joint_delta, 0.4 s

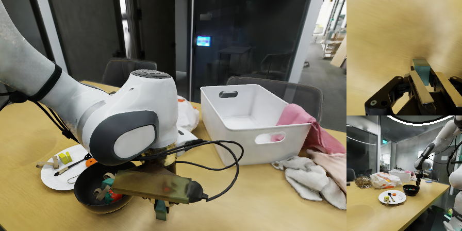R joints -37 -7 13 -149 2 144 -36, 394 -180 30, 0 0 -100, -17 98 0, 27. Camera 114 -328 457, 82 33 -47, 36 -93 -2

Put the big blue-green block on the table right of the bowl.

R500500501500500500500514
